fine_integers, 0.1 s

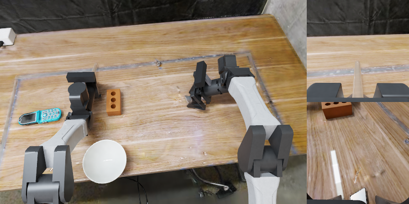R 556 -209 14, 27 74 -62, 94 -34 0, 63. L 691 179 9, 97 -10 -22, -10 -99 -1, 14. Camera 151 2 753, 49 -7 -87, -14 -99 0
55623,-20911,1444,-20017,-14049,-9726,6273,69087,17874,851,24051,-1292,19272,1448

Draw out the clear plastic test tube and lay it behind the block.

55623,-20911,1445,-20012,-14045,-9724,6261,69185,17783,1237,23896,-1324,19340,4532
